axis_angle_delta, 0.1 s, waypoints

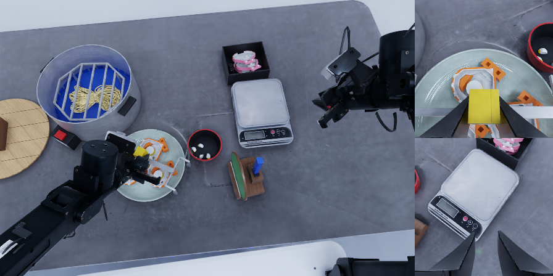R 368 -286 209, 45 34 -82, 60 -80 -1, 21. L 327 127 86, 61 -36 -71, -49 -87 2, 22. Camera 60 -22 763, 40 -2 -92, -10 -100 -2

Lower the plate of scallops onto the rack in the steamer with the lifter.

right position: 0.0 0.0 0.0; rotation: -0.43 -0.18 0.88 0.1; gripper: 2.1
left position: 0.1 -0.1 -1.7; rotation: -0.88 -0.21 0.42 0.4; gripper: 1.7
